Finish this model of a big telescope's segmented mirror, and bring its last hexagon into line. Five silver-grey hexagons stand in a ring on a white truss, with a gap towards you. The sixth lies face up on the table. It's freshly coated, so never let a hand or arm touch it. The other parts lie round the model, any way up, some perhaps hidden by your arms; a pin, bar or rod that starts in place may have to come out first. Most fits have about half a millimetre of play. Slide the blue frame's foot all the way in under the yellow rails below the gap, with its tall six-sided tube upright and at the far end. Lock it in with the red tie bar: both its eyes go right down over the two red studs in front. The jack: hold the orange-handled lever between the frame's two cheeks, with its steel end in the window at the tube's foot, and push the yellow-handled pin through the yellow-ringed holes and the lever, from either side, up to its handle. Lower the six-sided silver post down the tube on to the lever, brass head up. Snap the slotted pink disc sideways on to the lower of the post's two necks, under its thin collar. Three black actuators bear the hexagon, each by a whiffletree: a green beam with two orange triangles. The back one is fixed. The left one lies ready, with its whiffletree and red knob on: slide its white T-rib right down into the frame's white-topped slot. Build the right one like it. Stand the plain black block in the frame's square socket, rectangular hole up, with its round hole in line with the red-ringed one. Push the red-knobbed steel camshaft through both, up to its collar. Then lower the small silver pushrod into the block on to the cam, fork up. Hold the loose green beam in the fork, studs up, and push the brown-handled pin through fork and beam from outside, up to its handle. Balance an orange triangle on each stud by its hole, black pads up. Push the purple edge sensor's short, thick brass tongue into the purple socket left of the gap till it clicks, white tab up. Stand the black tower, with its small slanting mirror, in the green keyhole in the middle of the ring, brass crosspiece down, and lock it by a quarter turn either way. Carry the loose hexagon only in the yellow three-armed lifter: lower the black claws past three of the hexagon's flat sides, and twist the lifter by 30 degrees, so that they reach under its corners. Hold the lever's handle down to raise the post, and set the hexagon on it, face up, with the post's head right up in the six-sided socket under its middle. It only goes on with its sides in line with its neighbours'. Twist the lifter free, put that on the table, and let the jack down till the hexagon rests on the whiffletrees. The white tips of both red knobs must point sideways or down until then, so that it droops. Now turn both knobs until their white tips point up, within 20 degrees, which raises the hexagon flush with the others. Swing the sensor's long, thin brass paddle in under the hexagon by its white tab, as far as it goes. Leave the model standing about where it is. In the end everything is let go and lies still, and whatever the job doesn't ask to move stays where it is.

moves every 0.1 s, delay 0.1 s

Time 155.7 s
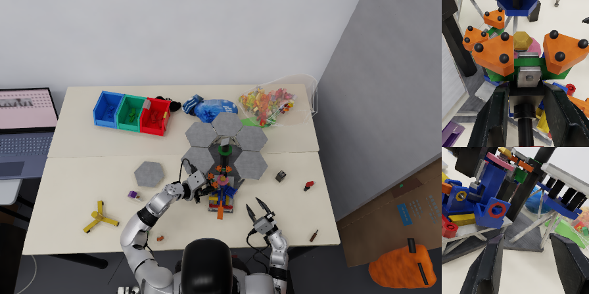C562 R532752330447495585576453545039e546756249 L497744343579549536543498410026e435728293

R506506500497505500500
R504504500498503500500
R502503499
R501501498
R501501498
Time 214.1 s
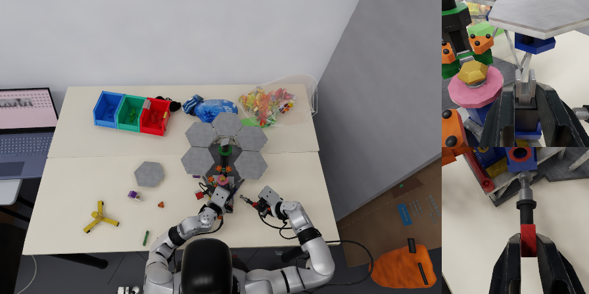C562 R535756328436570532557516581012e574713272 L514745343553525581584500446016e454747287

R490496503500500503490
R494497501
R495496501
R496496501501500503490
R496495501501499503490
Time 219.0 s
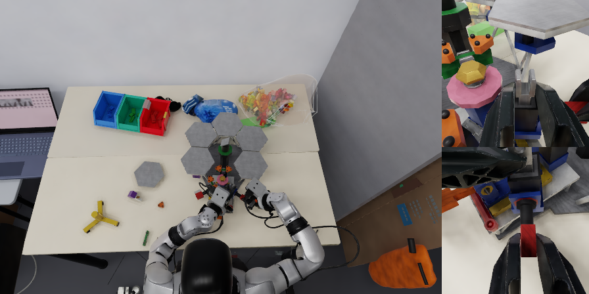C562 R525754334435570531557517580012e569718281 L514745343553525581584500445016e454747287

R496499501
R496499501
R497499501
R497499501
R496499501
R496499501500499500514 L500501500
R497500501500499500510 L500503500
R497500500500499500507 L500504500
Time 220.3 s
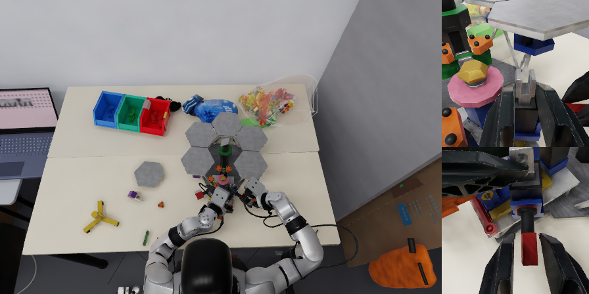C562 R524754335435569532557516581021e569718282 L514745343553524581584499445016e454748287

R509490494 L499508500499500502514
R508488495 L499508499499500502506
R508487495 L498507499
R507487495 L498503500
R504490497
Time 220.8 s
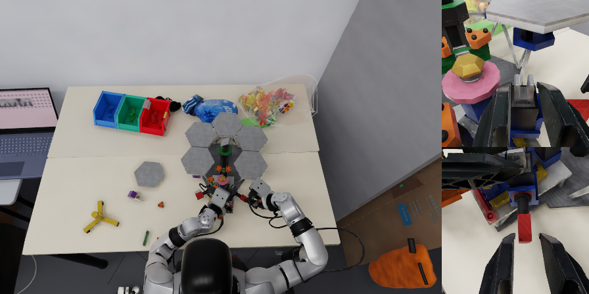C562 R528751333437571531557516581021e571715279 L514746343553525581584499445022e453748286

R501494499
R499496500 L497499496
R499497500 L495498491
R500497501 L494495488
R499497501 L494494487
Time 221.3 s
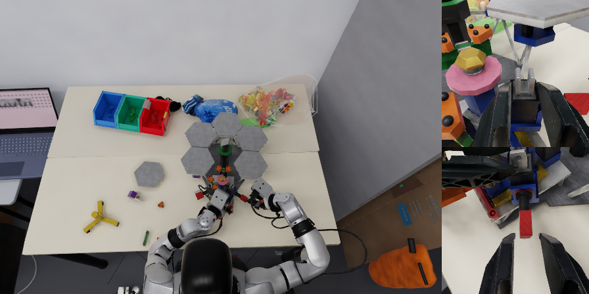C562 R529749332436570531557516581021e571714278 L513746341553525581584501445021e453749286

R489488496503502506504 L494494488
R478478492506505510500 L495494488
R478479492506504510500 L497495492
R481486490506506508500 L489492484498501495500
R486493489506509507500 L482489476498502491500
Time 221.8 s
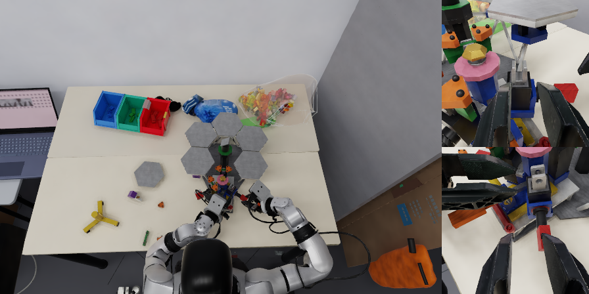C562 R524745330432563537559518579024e573713274 L511744336553525581584500445021e450750283

R486496485506511508500 L478484470498503488500
R490494489507512508500 L478485469498503488500
R497498491506514506500 L476491468496502490500
R500498494506513505500e503500482 L478495470495501492500
R504498497506513504500e502505483 L479506479492499494500
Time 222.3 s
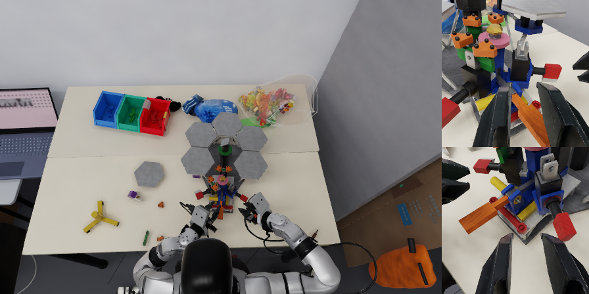C562 R522747323436556553572519567024e575710265 L500742324556522580583487445021e440752271

R509498499506514503500 L478518486489496497500
R511500499505514502500 L477526491487495499500
R513500500505515502500 L477525490487495498500
R515502500504515501500 L476526487486495497500
R516503499503515501500 L476525486486494497500
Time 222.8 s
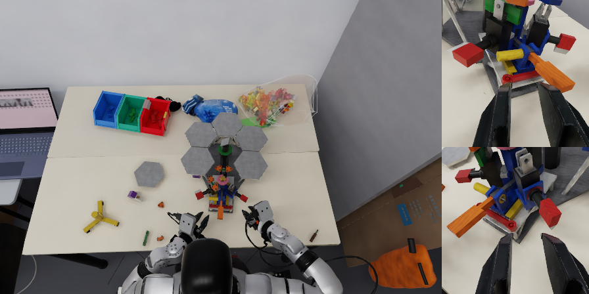C562 R527748322447550568584521550024e576713257 L489752317552534578586476454021e433750257

R518504498502514500500 L475521484487493495500e483482468
R520506497502515500500 L473519482488493493500e484477464
R521507496501515500500 L473517481489492493500
R522507495501516500500 L471505483494490490500
R525508494501516500500 L467495484499489488500
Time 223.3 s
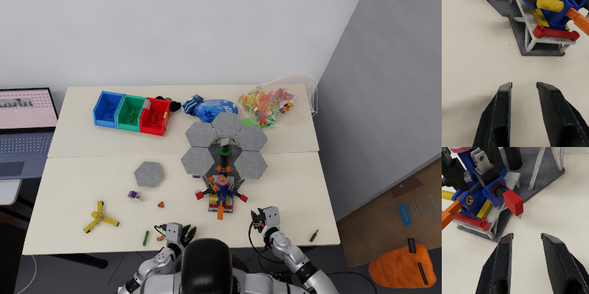C562 R536750321464547580593521530024e575717249 L477762309546546576588462470021e428742240

R521507494501514500500 L470490488502490490500
R524508493500515500500 L472478495511491493500
R527509490499516499500 L473471496515492495500
R523509491499514499500 L477474497514493496500e505477478
R526509489499515498500 L481470498517496499500e505479483
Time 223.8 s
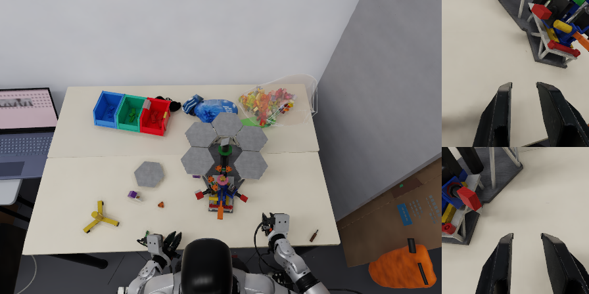C562 R547753319484547587597521506024e573720242 L465757303540535585586452480021e430730224

R531511486499518498500 L481466498519497502500
R524511486498514499500 L485476497514497502500
R525510486499514498500 L486478496513498505500
R529511483498516498500 L486479494514498507500
R526511483498514498500 L487485493511498507500
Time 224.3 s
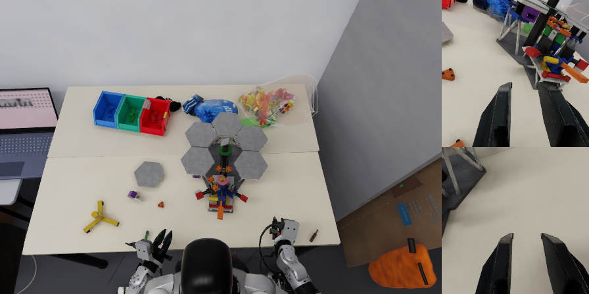C562 R558756315504547588597520485024e571722236 L458745302536515592588461472021e433724218

R523510483498512497500 L481500492505497509500e504488494
R523510482498512497500 L473516490499495510500e502488495
R526512479497515497500 L466524489497493512500
R516509485497510498500 L476517492498495508500
R515509483497509497500 L477520489496496509500
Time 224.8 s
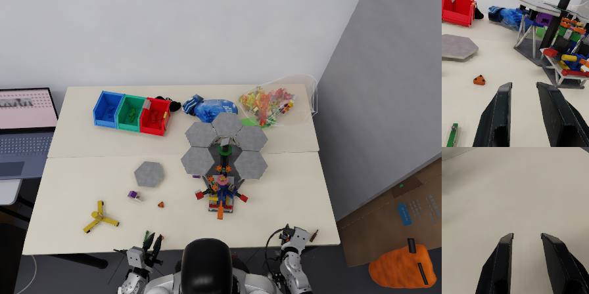C562 R569760309524548585592517465024e567723230 L449747299529513595594476475021e436721215

R516511479496510497500 L475524485494496510500
R521513475496513497500 L469530481492494512500
R513510482497508498500 L478521486494496509500
R512510482496508498500 L481521485493497509500
R512511481496508498500 L482522484493498508500
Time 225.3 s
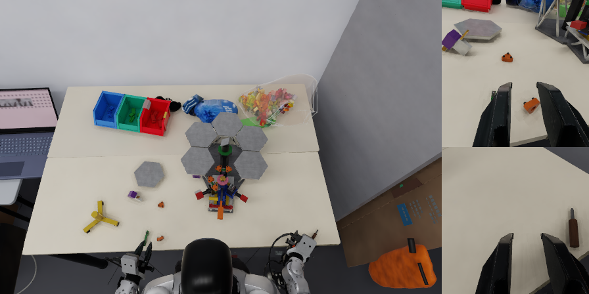C562 R577762303538548579586513451024e565724226 L440755294522522595597488480021e438721214

R512511480496508498500 L481523483492498509500
R507509485497505498500 L486516487494498506500
R505509486496504499500 L489513489494498505500
R504509486496504499500 L490513489494498504500
R504509486496504499500 L490514489494498504500
